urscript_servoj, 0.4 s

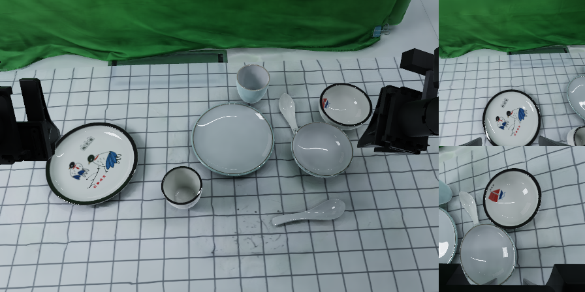R joints -3 100 76 -41 -15 10, 378 -268 105, 44 22 -87, -11 -95 -30, 34. L joints -1 73 76 -44 1 0, 336 287 241, 75 -3 -66, -3 -100 1, 74. Camera 93 19 676, 45 -1 -89, -2 -100 0
servoj([-0.0561, 1.7372, 1.3254, -0.7115, -0.2539, 0.1797]) # right
rq_move(137) # right
servoj([-0.0171, 1.2677, 1.3206, -0.7763, 0.0166, -0.0035]) # left
rq_move(0) # left

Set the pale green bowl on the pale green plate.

servoj([-0.0665, 1.7776, 1.3303, -0.7070, -0.2860, 0.1944]) # right
rq_move(132) # right
